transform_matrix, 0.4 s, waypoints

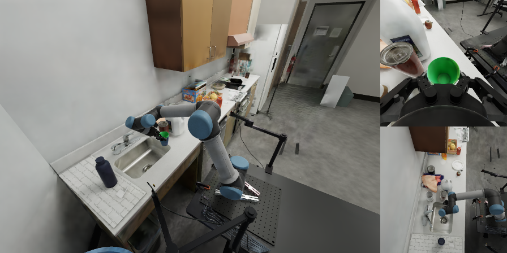R 569 44 277, -31 -63 -71, -90 43 0, 76. Camera -75 686 984, 44 -70 -57, -85 -53 0
matrix: -0.307 -0.901 -0.307 0.569 -0.639 0.434 -0.635 0.044 0.705 0.001 -0.709 0.277; gripper: 0.076

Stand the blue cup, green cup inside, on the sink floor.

matrix: -0.316 -0.893 -0.319 0.608 -0.633 0.449 -0.630 0.078 0.706 0.003 -0.708 0.147; gripper: 0.036
